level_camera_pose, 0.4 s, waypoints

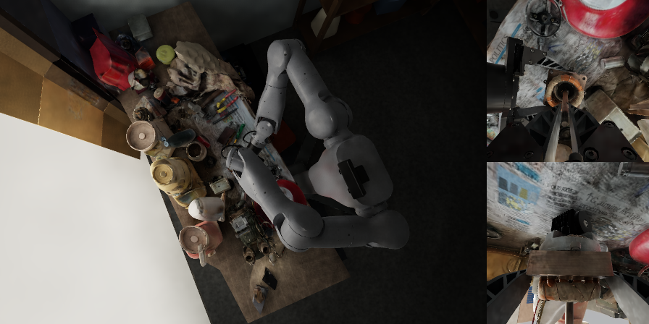R -5 1272 128, -43 57 -70, 85 0 -52, 75. L -11 1181 115, 0 100 0, -32 0 -95, 8. Camera 1352, 0 99 12, 100 0 0
R499818282457557430585500448075 L497795279500600500468500405008

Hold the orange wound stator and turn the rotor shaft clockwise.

R499818282457557430585500448034 L497795279500600500470500405027
